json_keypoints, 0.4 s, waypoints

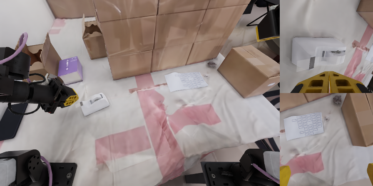R 280 -355 306, 48 0 -88, -1 -100 0, 94. L 234 243 102, 43 -47 -77, 53 -56 64, 0. Camera -16 1 462, 60 0 -80, 0 -100 0
{"right": {"points": [222.3, -354.6, 411.3, 280.8, -297.7, 306.4, 279.4, -412.1, 305.9]}, "left": {"points": [182.8, 299.8, 194.1, 239.6, 237.8, 107.9, 229.0, 248.9, 95.2]}}

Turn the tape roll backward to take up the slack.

{"left": {"points": [199.3, 268.8, 206.3, 256.3, 207.2, 120.0, 245.6, 218.3, 107.3]}}
